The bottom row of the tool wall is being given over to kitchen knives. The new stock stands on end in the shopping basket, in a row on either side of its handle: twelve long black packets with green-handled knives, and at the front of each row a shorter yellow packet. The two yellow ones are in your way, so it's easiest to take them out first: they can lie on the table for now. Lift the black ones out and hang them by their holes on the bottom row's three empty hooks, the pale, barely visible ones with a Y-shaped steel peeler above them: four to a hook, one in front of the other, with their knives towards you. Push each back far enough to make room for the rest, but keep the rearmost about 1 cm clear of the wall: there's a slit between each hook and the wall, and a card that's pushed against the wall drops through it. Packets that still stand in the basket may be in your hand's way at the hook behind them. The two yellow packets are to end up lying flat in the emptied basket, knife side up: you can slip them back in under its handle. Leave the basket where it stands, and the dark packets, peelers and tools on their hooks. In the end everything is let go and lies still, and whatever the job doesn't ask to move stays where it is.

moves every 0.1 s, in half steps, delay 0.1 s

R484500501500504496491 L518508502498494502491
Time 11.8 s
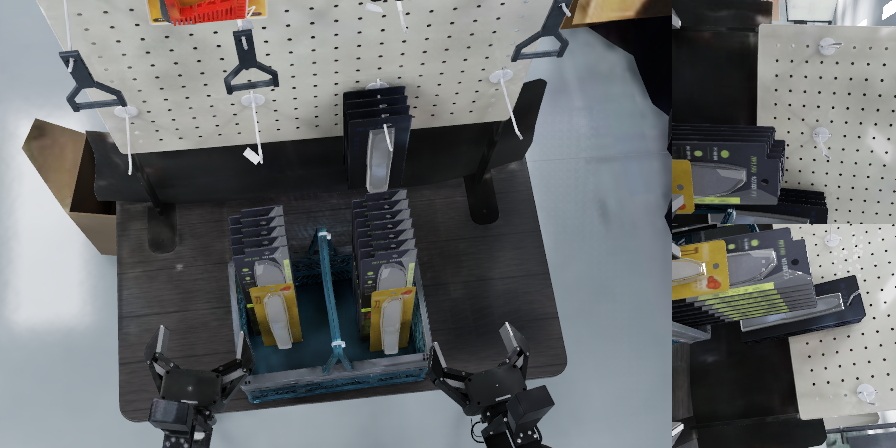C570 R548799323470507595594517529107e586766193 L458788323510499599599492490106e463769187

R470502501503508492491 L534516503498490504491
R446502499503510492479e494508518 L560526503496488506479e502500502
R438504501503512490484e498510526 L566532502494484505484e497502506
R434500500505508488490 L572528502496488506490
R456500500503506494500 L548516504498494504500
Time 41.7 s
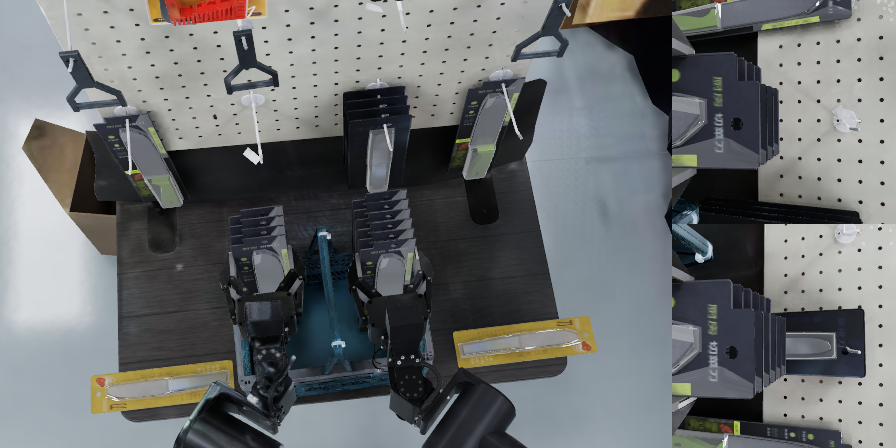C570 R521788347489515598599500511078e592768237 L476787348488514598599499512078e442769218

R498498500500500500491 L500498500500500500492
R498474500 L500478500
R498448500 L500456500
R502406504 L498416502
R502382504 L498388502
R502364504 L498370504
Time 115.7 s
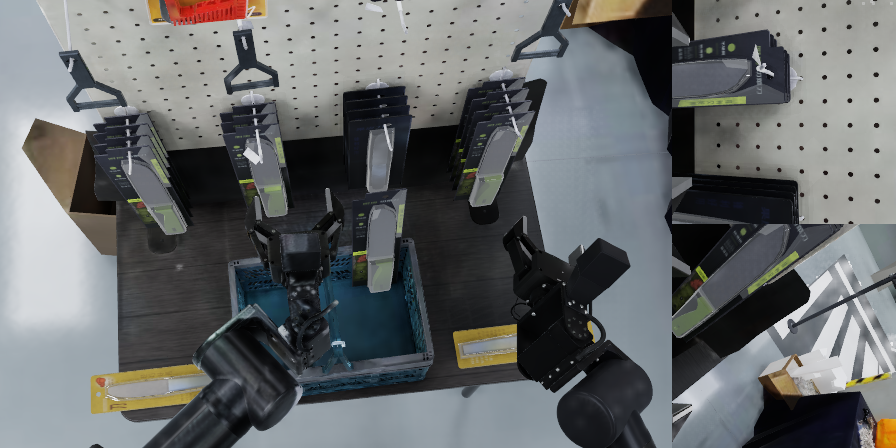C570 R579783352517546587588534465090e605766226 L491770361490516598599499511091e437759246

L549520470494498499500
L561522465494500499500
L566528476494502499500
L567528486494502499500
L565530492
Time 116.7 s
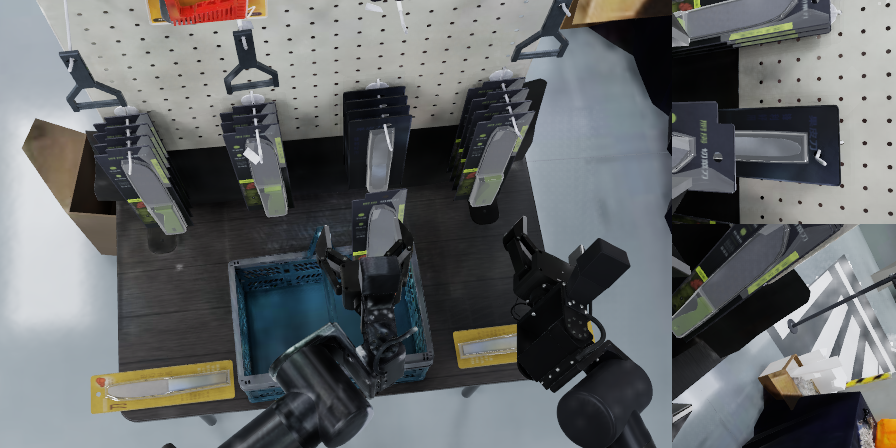C570 R579783352517546587588534465090e605766226 L513778355489521597599500512091e453762248

L524512500
L520510500
L514510499
L514508499e501490516
L514508499e500488520
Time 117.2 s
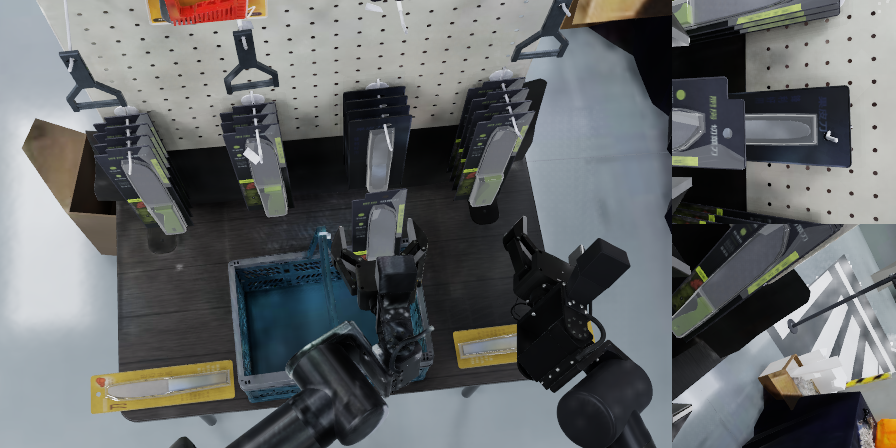C570 R579783352517546587588534465090e605766226 L518780356488523597599499512091e457761250

L514508501
L508508499
L506506499
L500504500
L500504500
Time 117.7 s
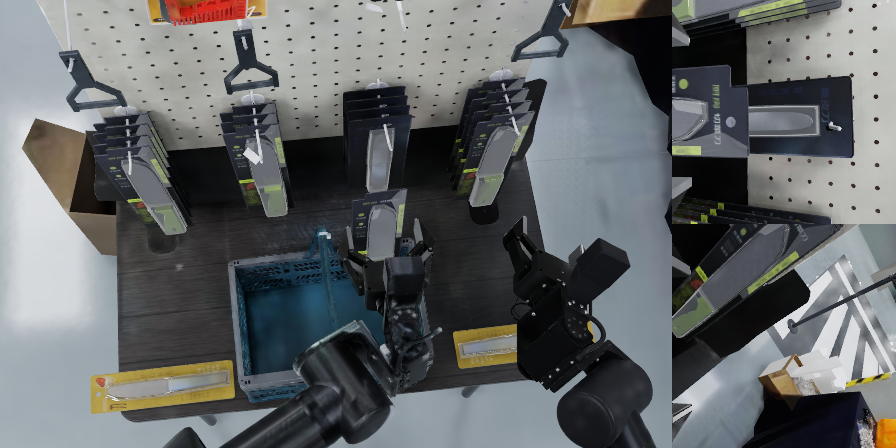C570 R579783352517546587588534465090e605766226 L520781356488522597599500512091e457760252

L500504498
L500504498
L500504498
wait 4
L499504514
L498508526
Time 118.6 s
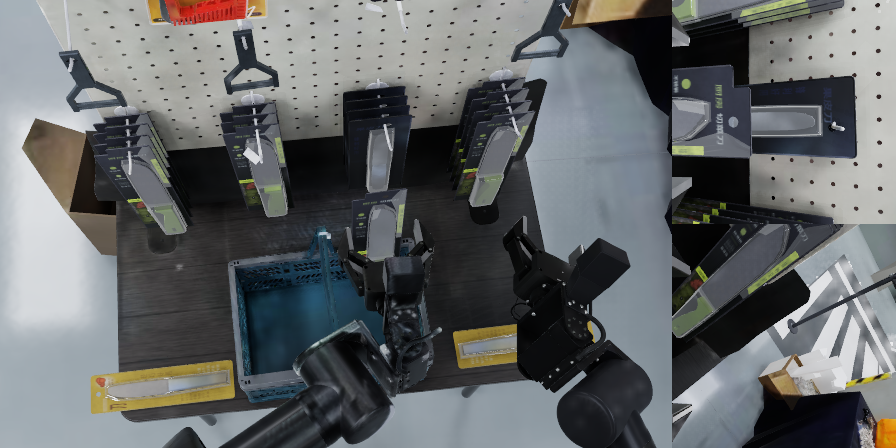C570 R579783352517546587588534465090e605766226 L520782356489523597599500512091e458760253

L497508538
L494506542
L495504534e508482527
L496502524e502482524
L499498512500500502478
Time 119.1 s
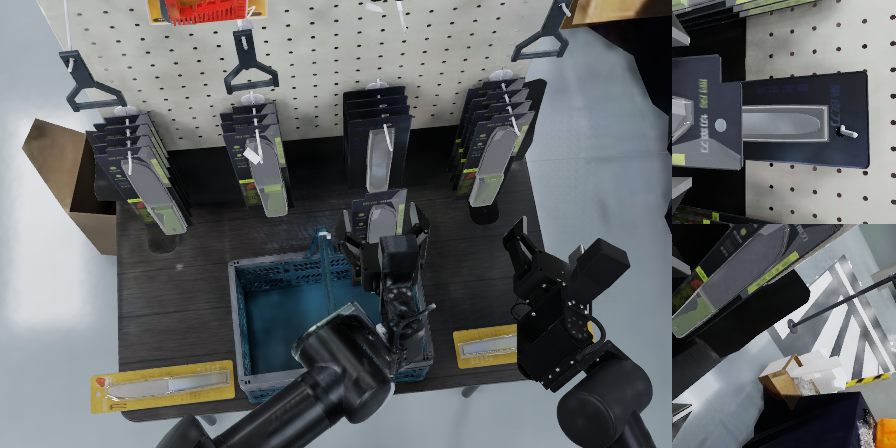C570 R579783352517546587588534465090e605766226 L519784364488523597599499512091e460758256

L500500504500500502478
L502500500500500500484
L502500500500500500492
L502500500500500500492
L502500500500500500492
L502476500
L500450500
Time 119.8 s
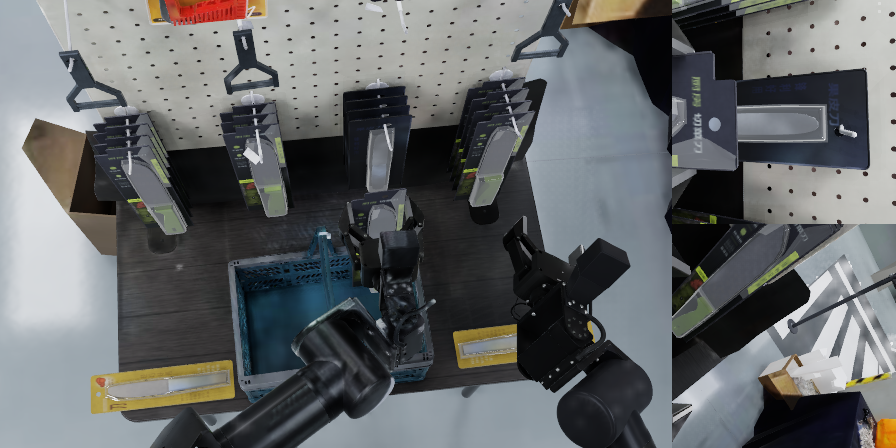C570 R579783352517546587588534465090e605766226 L519784364488525596599501512078e459756258

L500406504
L499380506
L501366506
L499366506
L498366504e482456541
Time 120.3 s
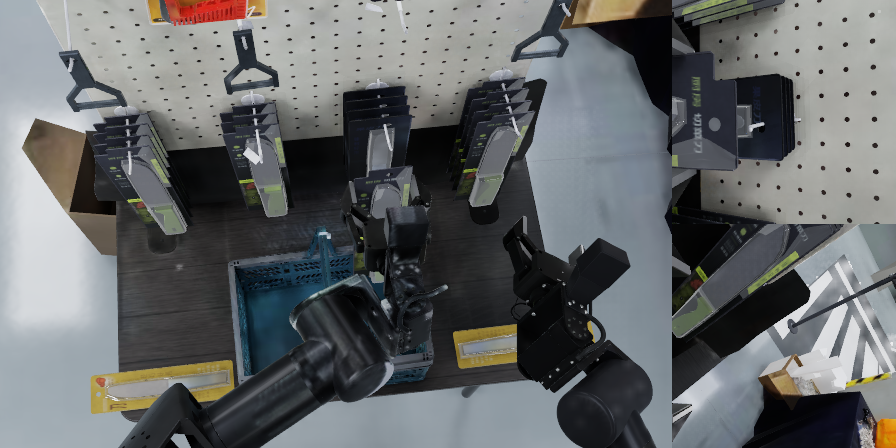C570 R579783352517546587588534465090e605766226 L519758364488525596599501512078e455750264

L498366504e488452541
L497364506
L499366506
L500366504
L498368502
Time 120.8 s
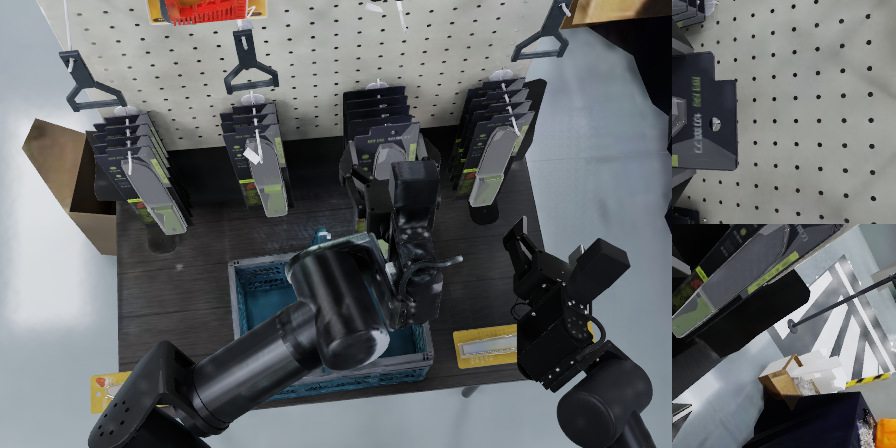C570 R579783352517546587588534465090e605766226 L519725365488525596599501512078e453739273

L476388502506502499490
L458406502508502499490
L433444504508500499490
L428468502510500499490
L424484501508500499490
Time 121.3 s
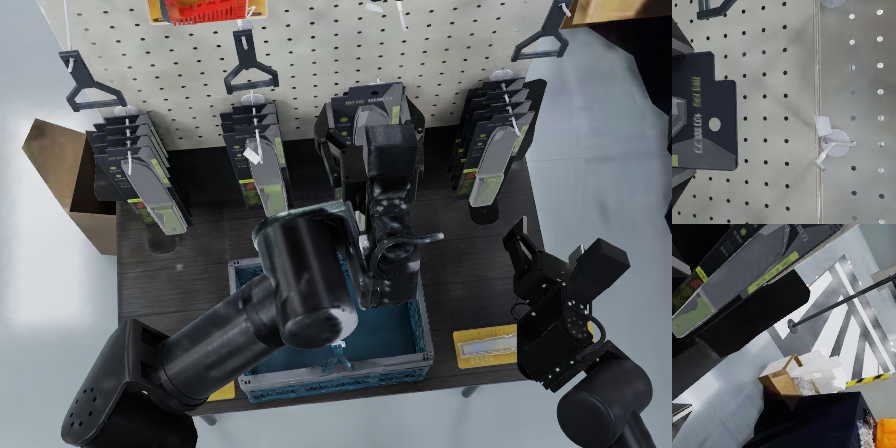C570 R579783352517546587588534465090e605766226 L508710365489520597599500511078e447732275

L426490500508500499490
L424492501508500499490
L422496501508500501490
L444494501506498501490
L446508501506498501490
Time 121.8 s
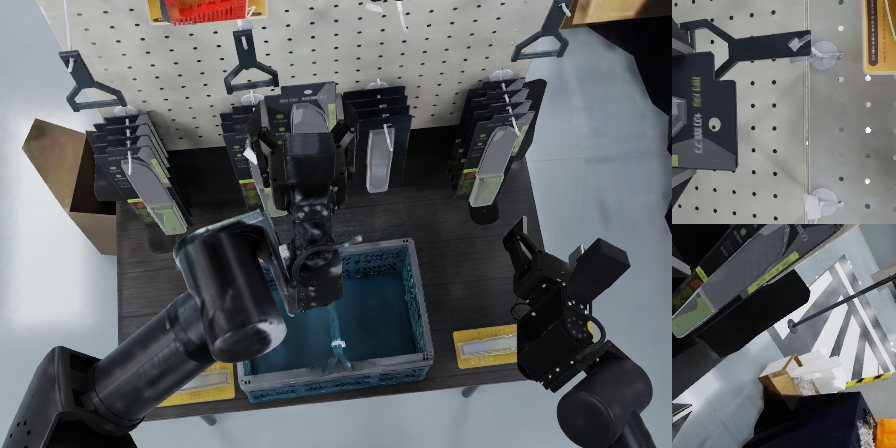C570 R579783352517546587588534465090e605766226 L491709365490515598599499510078e432734269

L444524501508500499490
L438528503508498501490
L460544503
L474558504
L478574504502498500490
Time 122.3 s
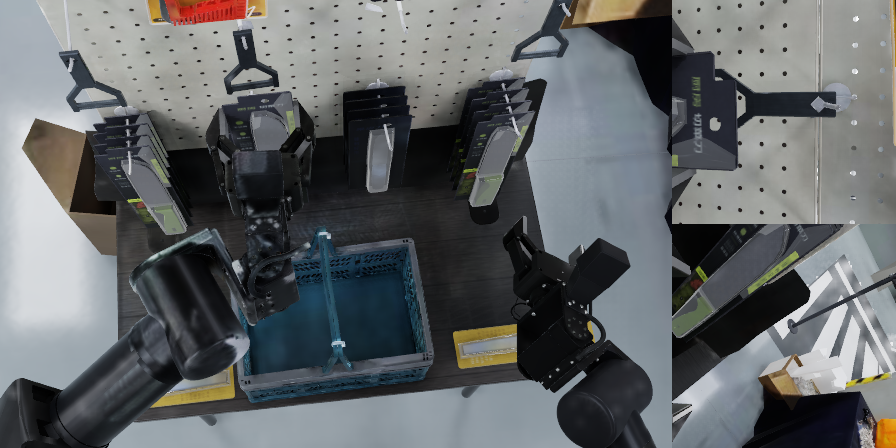C570 R579783352517546587588534465090e605766226 L480719366491510599600497509078e424738260

L484550503
L488552501
L490556503
L488580503
L492556501502500502490e506528474
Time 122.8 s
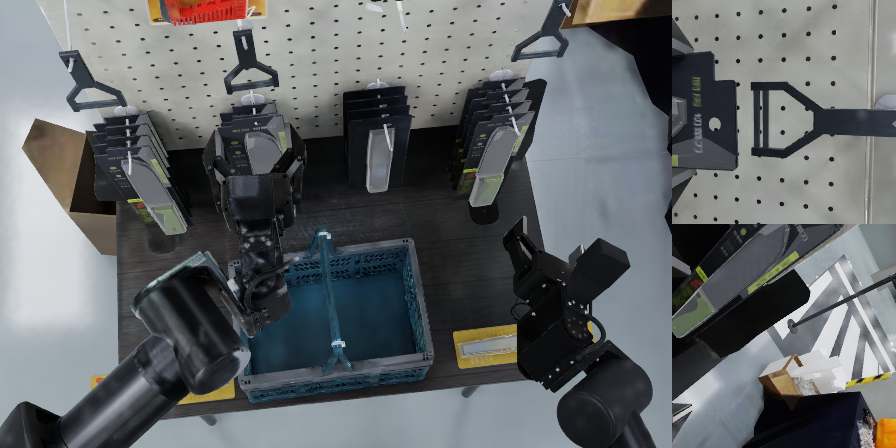C570 R579783352517546587588534465090e605766226 L478733367491509599599496510078e423744255

L494554499e510530477
L496560502
L496574502
L498556500
L498544500
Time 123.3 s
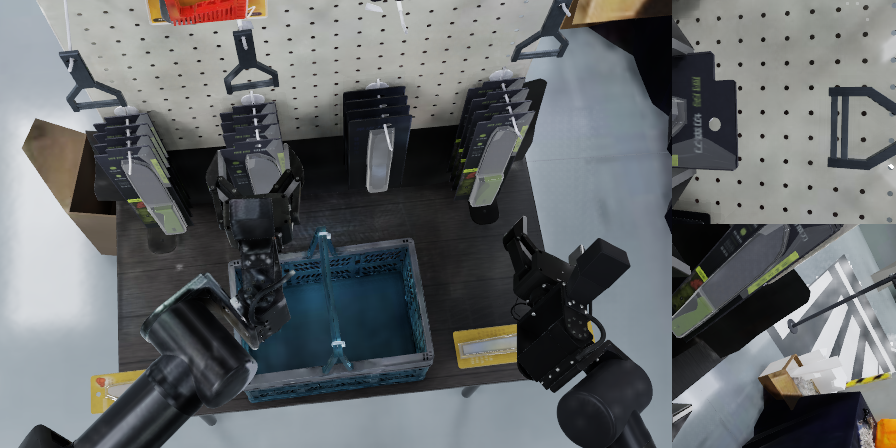C570 R579783352517546587588534465090e605766226 L477748367491509599600497510078e425749250

L500536500
L500538500
L500530500
L500522500
L502516500
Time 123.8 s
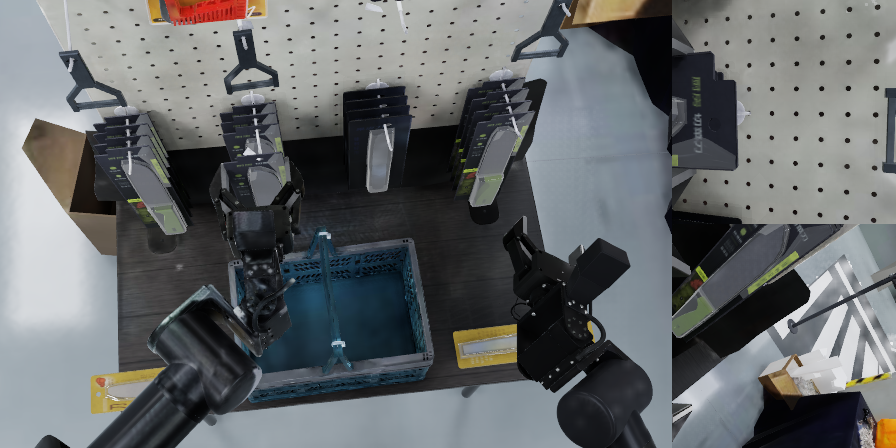C570 R579783352517546587588534465090e605766226 L477756367491509599599497510078e426752248

L500514500
L500512500
L500512500
L502512500
L500508500
